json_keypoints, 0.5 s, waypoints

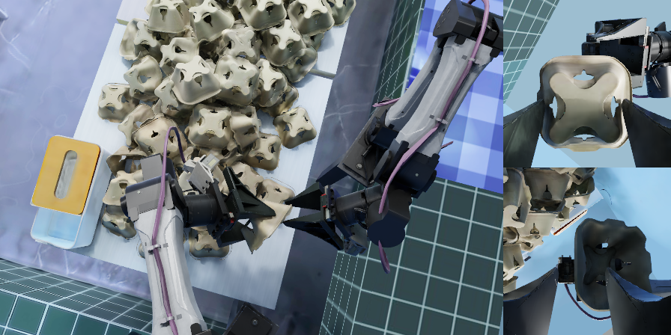R 78 -15 180, 53 68 -51, -37 72 58, 48. L 125 36 202, -63 -59 -51, -5 -62 78, 78. Camera 125 58 919, 10 -14 -99, -82 -58 0
{"right": {"points": [14.5, -97.0, 241.0, 91.0, -40.0, 160.5, 65.5, 9.2, 199.9]}, "left": {"points": [200.6, 106.1, 263.0, 122.3, 5.3, 240.5, 127.3, 66.0, 163.9]}}

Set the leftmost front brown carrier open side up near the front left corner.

{"right": {"points": [38.3, -82.0, 236.7, 113.1, -23.8, 155.5, 84.9, 25.4, 193.6]}, "left": {"points": [200.5, 106.1, 263.1, 123.2, 17.7, 225.0, 126.2, 53.7, 179.6]}}
